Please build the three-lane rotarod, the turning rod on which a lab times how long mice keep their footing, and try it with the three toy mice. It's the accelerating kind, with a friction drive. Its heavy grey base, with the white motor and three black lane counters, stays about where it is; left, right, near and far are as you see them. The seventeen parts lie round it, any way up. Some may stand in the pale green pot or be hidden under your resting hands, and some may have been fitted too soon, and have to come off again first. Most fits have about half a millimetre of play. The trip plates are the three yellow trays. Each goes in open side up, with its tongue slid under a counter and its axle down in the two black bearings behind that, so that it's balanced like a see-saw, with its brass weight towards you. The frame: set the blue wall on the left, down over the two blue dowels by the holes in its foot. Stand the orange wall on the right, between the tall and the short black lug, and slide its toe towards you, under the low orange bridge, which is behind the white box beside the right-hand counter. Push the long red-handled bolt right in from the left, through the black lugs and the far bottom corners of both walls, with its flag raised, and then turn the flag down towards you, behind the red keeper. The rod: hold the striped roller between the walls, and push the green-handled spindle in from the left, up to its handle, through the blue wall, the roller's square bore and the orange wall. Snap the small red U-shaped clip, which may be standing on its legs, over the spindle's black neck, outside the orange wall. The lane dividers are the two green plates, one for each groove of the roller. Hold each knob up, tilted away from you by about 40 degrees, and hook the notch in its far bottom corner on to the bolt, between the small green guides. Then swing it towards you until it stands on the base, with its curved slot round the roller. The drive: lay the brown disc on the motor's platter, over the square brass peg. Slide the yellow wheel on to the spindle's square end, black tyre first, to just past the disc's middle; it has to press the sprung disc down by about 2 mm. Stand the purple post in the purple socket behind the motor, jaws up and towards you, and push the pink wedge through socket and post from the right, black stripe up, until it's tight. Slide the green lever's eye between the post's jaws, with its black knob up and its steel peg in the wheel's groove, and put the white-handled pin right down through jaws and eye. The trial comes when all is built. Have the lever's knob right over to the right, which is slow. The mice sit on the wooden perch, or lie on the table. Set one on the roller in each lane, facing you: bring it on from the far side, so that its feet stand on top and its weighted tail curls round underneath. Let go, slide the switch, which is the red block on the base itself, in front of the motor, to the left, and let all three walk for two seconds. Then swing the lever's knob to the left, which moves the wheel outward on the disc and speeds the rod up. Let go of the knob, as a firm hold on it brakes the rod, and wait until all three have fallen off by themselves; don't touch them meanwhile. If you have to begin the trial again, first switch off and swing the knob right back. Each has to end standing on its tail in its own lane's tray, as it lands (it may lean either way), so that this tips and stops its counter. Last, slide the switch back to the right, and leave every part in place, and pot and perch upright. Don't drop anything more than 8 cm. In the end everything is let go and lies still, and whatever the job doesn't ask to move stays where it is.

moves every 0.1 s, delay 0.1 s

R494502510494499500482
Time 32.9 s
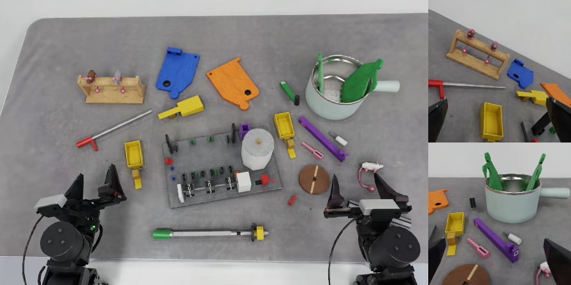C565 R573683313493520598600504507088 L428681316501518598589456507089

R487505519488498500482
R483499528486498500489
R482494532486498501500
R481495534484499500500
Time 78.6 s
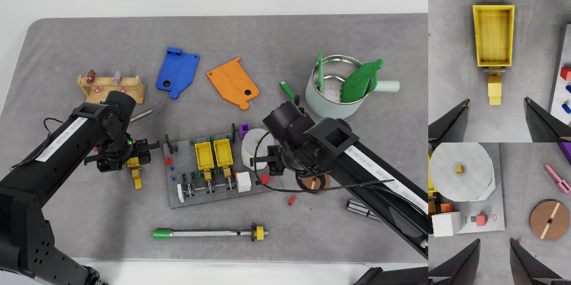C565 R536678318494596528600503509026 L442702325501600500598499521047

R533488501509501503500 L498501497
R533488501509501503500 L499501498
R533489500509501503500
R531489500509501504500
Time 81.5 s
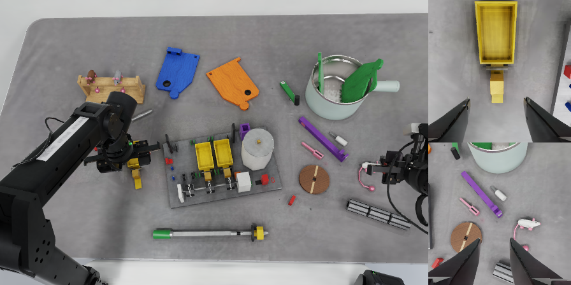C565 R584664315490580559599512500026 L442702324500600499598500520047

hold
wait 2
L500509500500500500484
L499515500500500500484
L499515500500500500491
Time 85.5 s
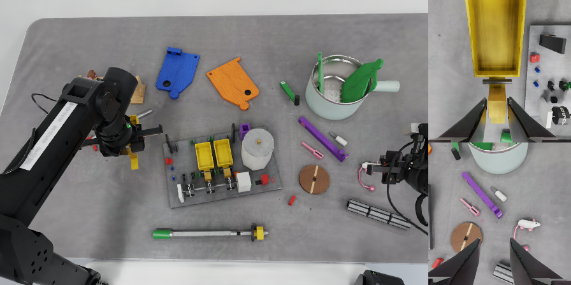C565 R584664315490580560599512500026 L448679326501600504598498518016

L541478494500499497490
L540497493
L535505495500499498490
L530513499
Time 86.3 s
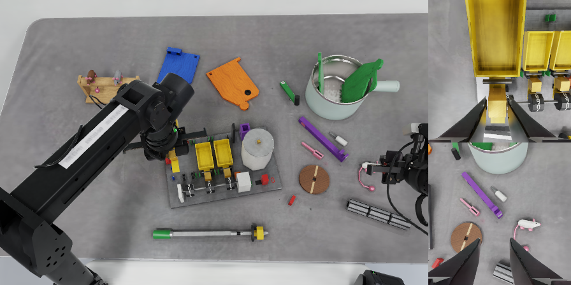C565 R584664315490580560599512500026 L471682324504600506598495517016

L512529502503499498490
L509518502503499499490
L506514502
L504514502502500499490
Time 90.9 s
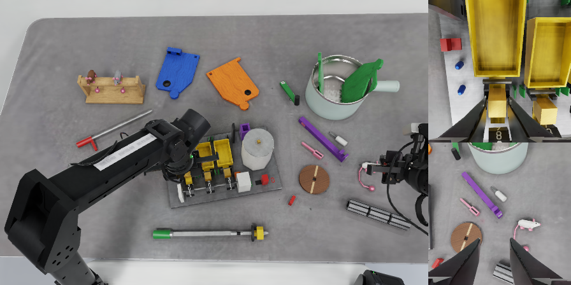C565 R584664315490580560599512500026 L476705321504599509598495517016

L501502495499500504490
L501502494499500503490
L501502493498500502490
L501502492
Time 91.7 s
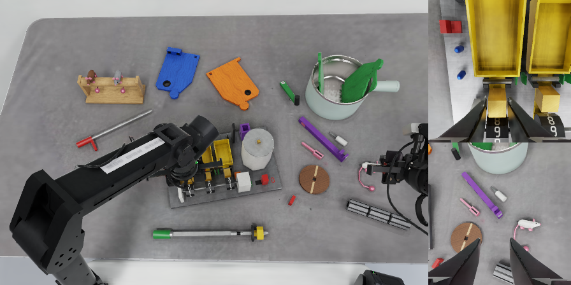C565 R584664315490580560599512500026 L477705318499600507598500518016

L500504499496500500490
L500505499497501500490
L500504499497501499490
L500505500496501499490
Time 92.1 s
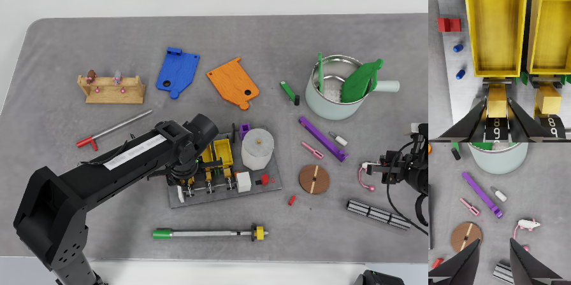C565 R584664315490580560599512500026 L477706318499600504598501519016

L500505500496501499490
L500504499497501500490
L500502499
L500502499
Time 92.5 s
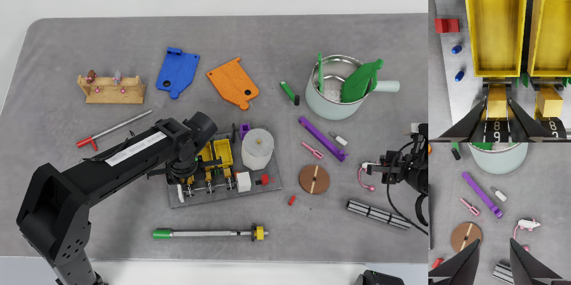C565 R584664315490580560599512500026 L477706318499600501598500518016

L500502499
L500502499
L500502499
L500502499
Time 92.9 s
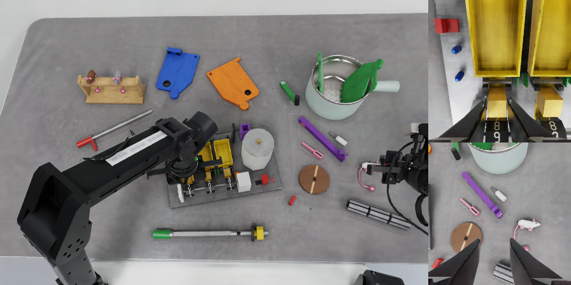C565 R584664315490580560599512500026 L477706318499600501598501518016

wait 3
L500500500
hold
L500499500500500500514
L500499500500500500511
L500499500500500500508
L499498501
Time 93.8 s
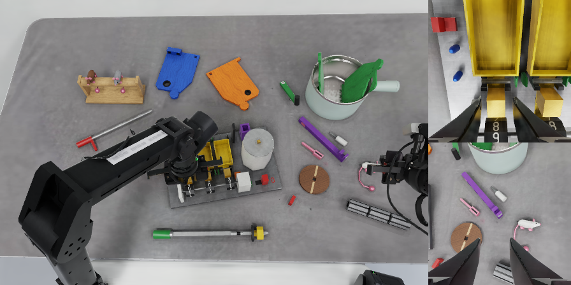C565 R584664315490580560599512500026 L477707318500600499598500518026

L499498501
L499498501
L499491501
L499484501
L498479500
L498478499
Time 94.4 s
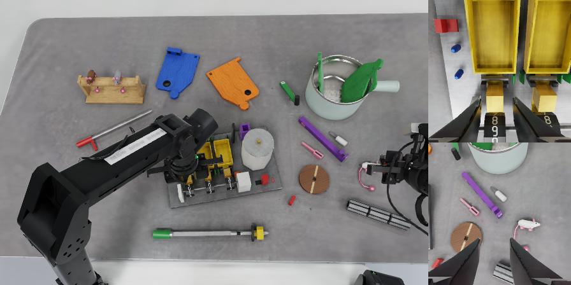C565 R584664315490580560599512500026 L478704318500600500598500518026

L502472508506503498500
L506465519511506494500
L504472531513507494530
L500484538512507495530
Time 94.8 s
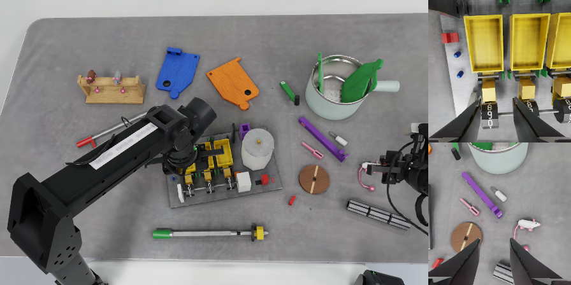C565 R584664315490580560599512500026 L479693322505600508599494513031

L497492541512506497518
L499495527508505498500
L498499527509505498500
L496502533510505498500
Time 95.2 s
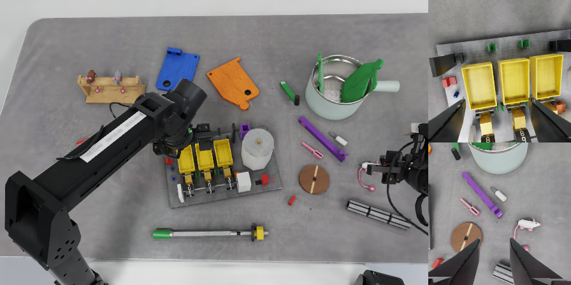C565 R584664315490580560599512500026 L479690334510598519599488505055

L494504542512505498500
L496503529508504499500
L496503528509504499500
L494504533511505499500
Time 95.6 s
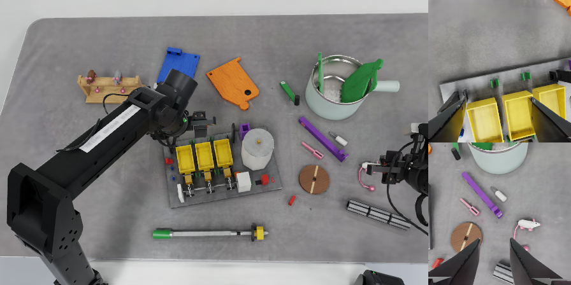C565 R584664315490580560599512500026 L476692346513595529599486499055

L491507541514505499500
L494505528510504500500
L494505528510504500500
L492507532512505501500
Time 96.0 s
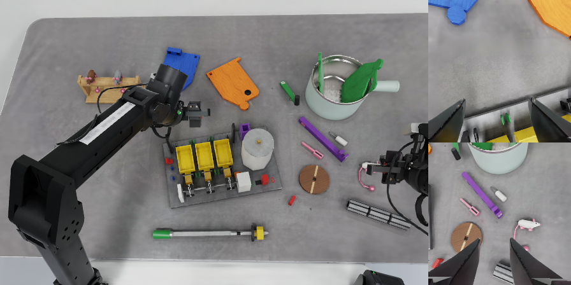C565 R584664315490580560599512500026 L474694357516591539599486492055

L487510539514505501500
L492505527510503501500
L492505526511503501500
L490508526512504502500
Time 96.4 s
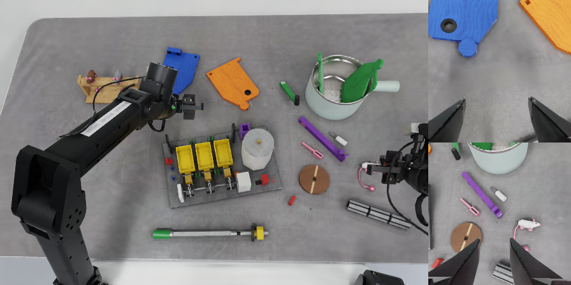C565 R584664315490580560599512500026 L469698367516585550598489486055

L487510528512504502500
L490507524510503502500
L494506518510503501500
L495507512508502501500
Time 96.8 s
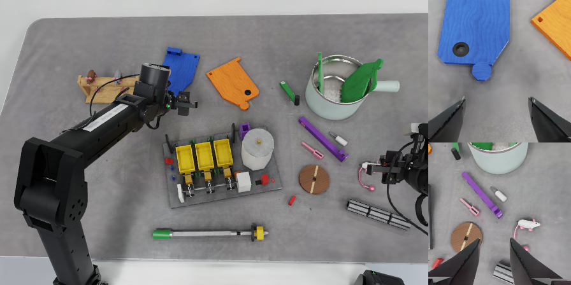C565 R584664315490580560599512500026 L465702375516579559598494482055

L495507510507501502500
L495504510506501501500
L496504508506501501500
L496504508505501501500
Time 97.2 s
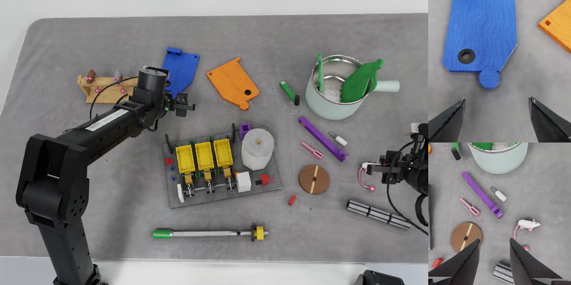C565 R584664315490580560599512500026 L463705377515576564598497480055

L497504507505501501500
L496503507505501500500
L497502506504501500500
L499500505
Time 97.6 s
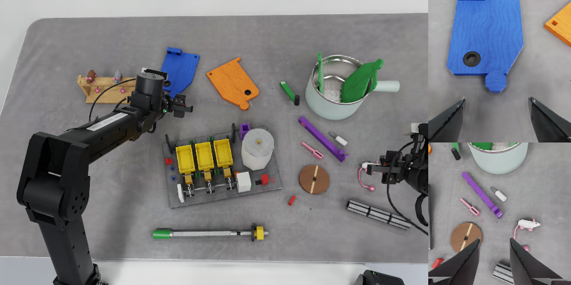C565 R584664315490580560599512500026 L461707379515573567598500479055

L502499503
L502499502
L502500502
hold
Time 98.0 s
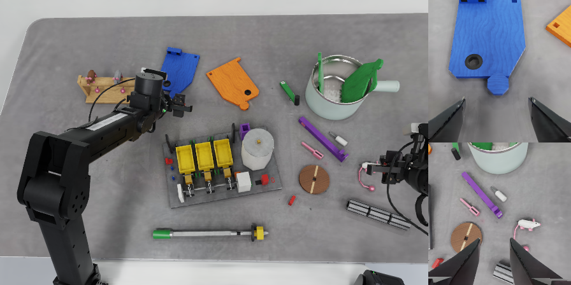C565 R584664315490580560599512500026 L461707380515572568598500479055

hold
hold
hold
L501507506500500500485
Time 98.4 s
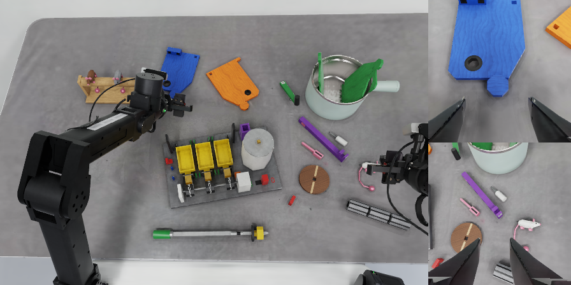C565 R584664315490580560599512500026 L461707380515572568598500479055

L502512511500500500485
L502510511500500500491
L502506510
L502505510
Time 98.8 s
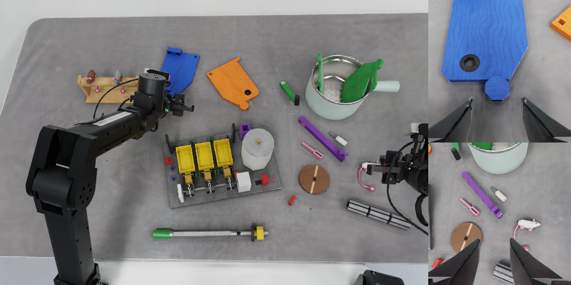C565 R584664315490580560599512500026 L462711383515572567598500478041

L501506509
L500504506
L501502506
L501502507
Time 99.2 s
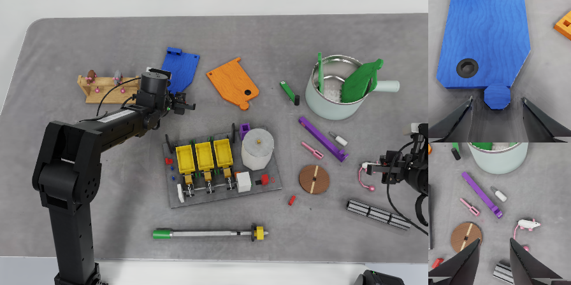C565 R584664315490580560599512500026 L463714385515572568598500478041

L501502505
L501502504
L501502505
L500502505
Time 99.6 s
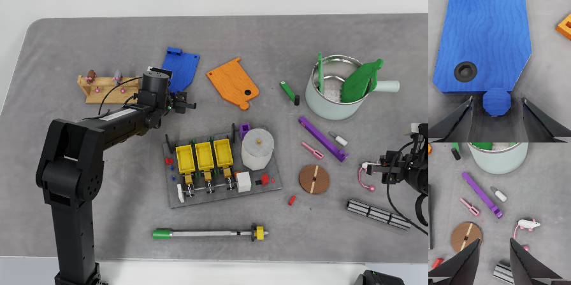C565 R584664315490580560599512500026 L463715387515572568598500478041

L500501504
L500499503
L500499502
L500499501501500500460
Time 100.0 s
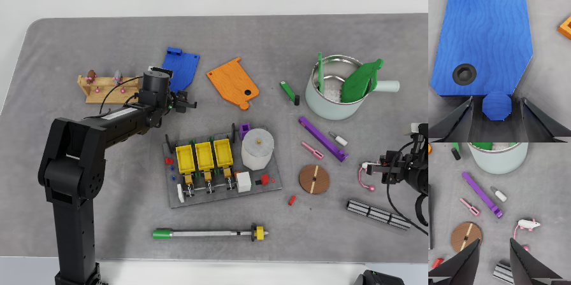C565 R584664315490580560599512500026 L463716387515572568598500478041

L500499501501500500460
L500499501500500500474
L500499501500500500475
L500499500500500500475
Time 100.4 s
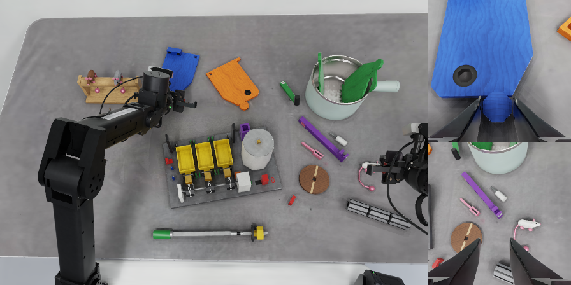C565 R584664315490580560599512500026 L463715388515572568598500478026

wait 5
L500490500
L500480500
L503470499497496493490
L506462501495493487490
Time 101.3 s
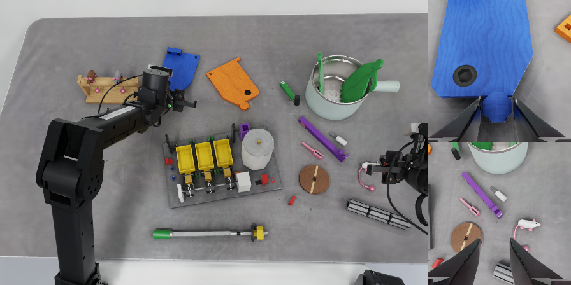C565 R584664315490580560599512500026 L463713387516573566598499478026

L508461500492490483490
L508464498490489483490
L508467495489489483490
L508467493489488483490
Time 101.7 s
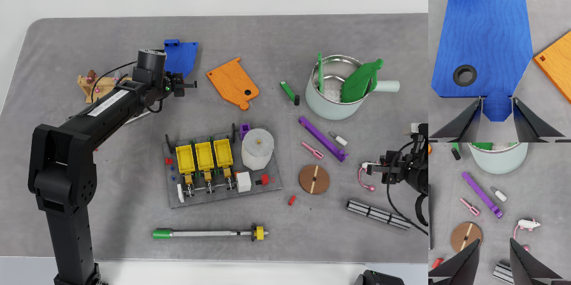C565 R584664315490580560599512500026 L466700387522576561597479490026

L508466493489488483490
L508466492489488483490
L508467491489488484490
L508467490489487485490
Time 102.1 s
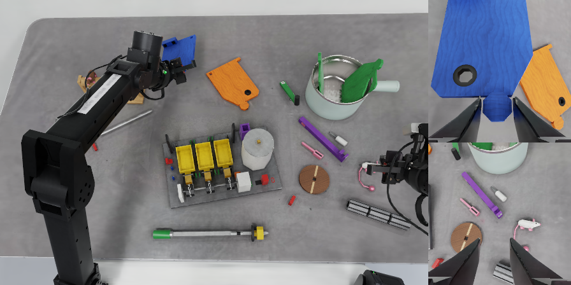C565 R584664315490580560599512500026 L470688385530579554591460508026

L509468489488487485490
L510468487488488485490
L511470485487488485490
L511471484487488486490
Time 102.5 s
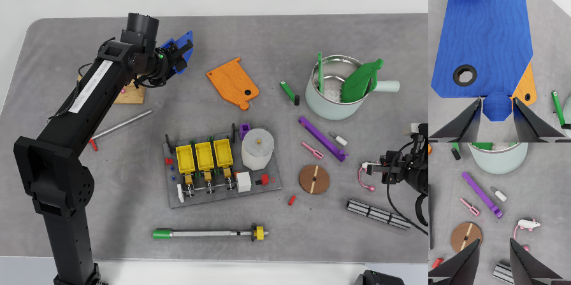C565 R584664315490580560599512500026 L473677382536580548580447528026

L511473482487487486490
L511476481486487486490
L511477478485487487490
L511475477486488487490
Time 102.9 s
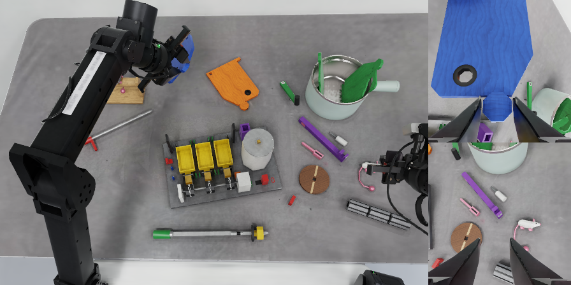C565 R584664315490580560599512500026 L477667376543581540564441549026

L511480473486488488490
L510481472486487488490
L508484471485487488490
L507489469485487488490
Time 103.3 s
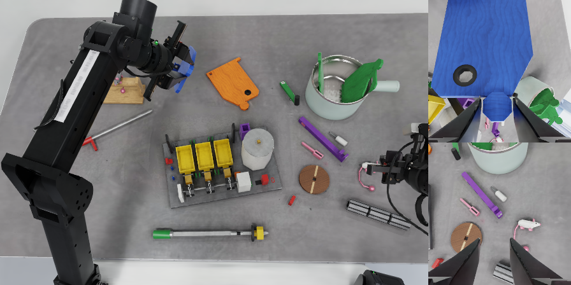C565 R584664315490580560599512500026 L480660367549580534547443568026

L505494468484487488490
L505494468485487488490
L502496469485487489490
L500497469485487489490
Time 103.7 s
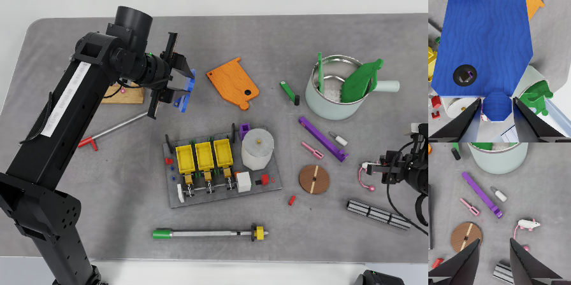C565 R584664315490580560599512500026 L482659355555579526527453584026

L496499470485488489490
L493500471485487489490
L488501474485487490490
L486501475484488490490
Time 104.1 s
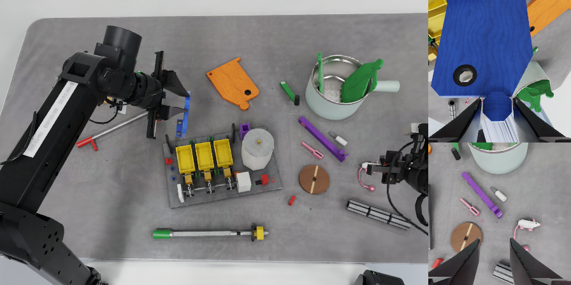C565 R584664315490580560599512500026 L479660344561577520508468594026

L483503478484488490490
L482505480484489491490
L488502486489492494490
L490503490490494495490
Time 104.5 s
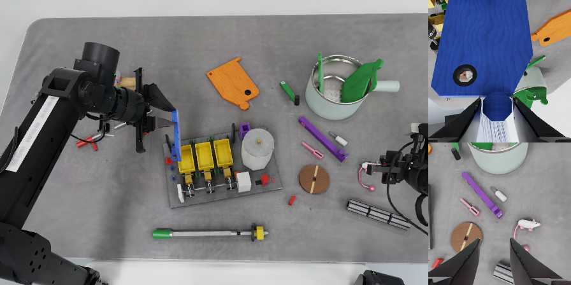C565 R584664315490580560599512500026 L473662337566573516492486599026

L490504492491494495490
L489506492490494495490
L492504492492495495490
L496500493494497496490
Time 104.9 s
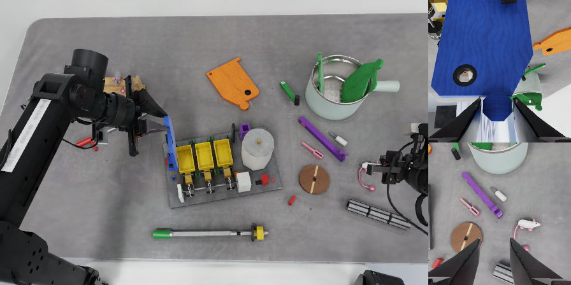C565 R584664315490580560599512500026 L469664336568572514484495599026

L498501495496499498490
L498503495
L498505495
L498506495
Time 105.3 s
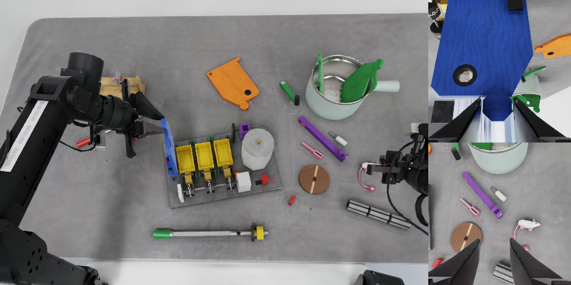C565 R584664315490580560599512500026 L468666335570571513482499598026

L498504497
L498502497
L499500497
L499500497
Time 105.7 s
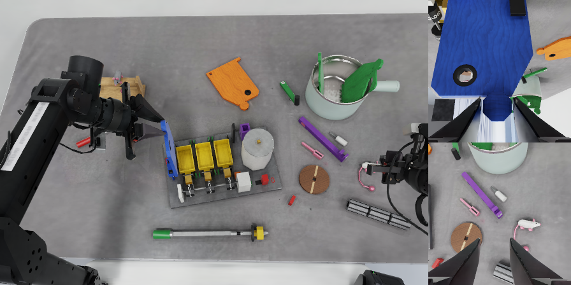C565 R584664315490580560599512500026 L467667335570570513483500598026

L499500497
L499500497
L499500497
L499500497
L499500498
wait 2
